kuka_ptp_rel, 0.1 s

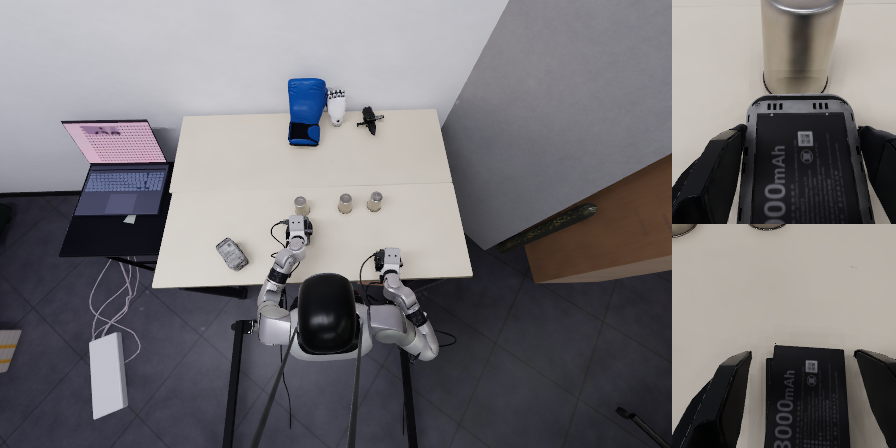R joints 18 -40 -3 -50 62 43 -39, 231 -208 59, 81 -7 -58, -8 -100 0, 60. L joints -31 19 -17 -9 -53 51 45, 370 104 48, 82 -2 -58, -3 -100 0, 63. Camera 0 -15 1006, 35 -2 -94, -6 -100 0

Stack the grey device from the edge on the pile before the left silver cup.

R: GRIP(59.7)
L: GRIP(54.1)
